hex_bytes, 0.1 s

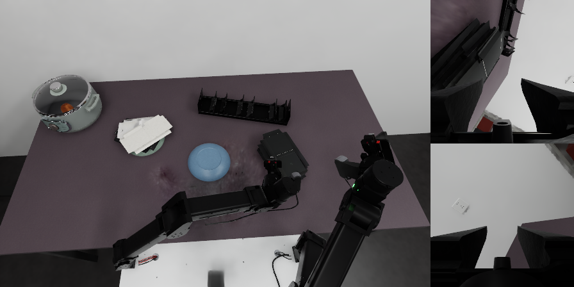R 461 564 342, 57 5 82, 51 76 -40, 44. L 217 827 402, 25 38 89, -15 -90 42, 54. Camera 986, 0 86 51, 100 1 0

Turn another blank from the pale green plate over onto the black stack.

80080080080080080095E8988478297F382C7F47AF
